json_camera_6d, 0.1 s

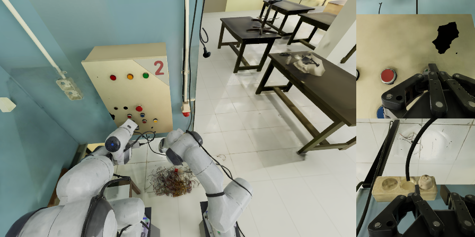R -29 205 1422, -1 19 98, -100 9 -3, 43. L -315 49 963, -6 -20 98, -100 8 -4, 1. Camera 1890, -3 -67 -75
{"right": {"position": [-0.029, 0.205, 1.422], "rotation": [0.096, 0.977, -0.193, -0.995, 0.091, -0.030], "gripper": 0.043}, "left": {"position": [-0.315, 0.049, 0.963], "rotation": [0.067, 0.977, 0.203, -0.996, 0.077, -0.044], "gripper": 0.001}}

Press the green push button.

{"right": {"position": [-0.029, 0.205, 1.422], "rotation": [0.095, 0.977, -0.193, -0.995, 0.090, -0.030], "gripper": 0.043}, "left": {"position": [-0.314, 0.044, 0.968], "rotation": [0.075, 0.976, 0.206, -0.996, 0.085, -0.040], "gripper": 0.000}}
